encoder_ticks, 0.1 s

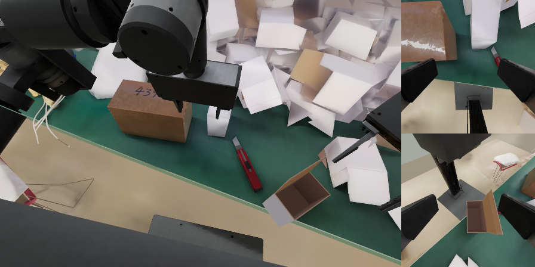R joints 11 42 156 88 -32 81 -103, 313 -233 252, -48 58 -66, 77 64 0, 86. L joints -16 101 -13 -80 -88 102 -90, 449 77 202, 27 -1 -96, -1 -100 0, 86. Torso joints 503. Base. Head 12 58. Camera 150 17 562, 54 10 -84, 20 -98 1
2173,2529,3821,3046,1678,2973,872,86,1868,3195,1901,1135,1051,3212,1024,86,503,0,0,2048,2184,2708

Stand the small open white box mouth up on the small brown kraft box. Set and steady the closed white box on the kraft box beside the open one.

2173,2529,3821,3046,1678,2973,872,86,1868,3195,1901,1135,1051,3212,1024,86,503,8,-6,2050,2183,2708
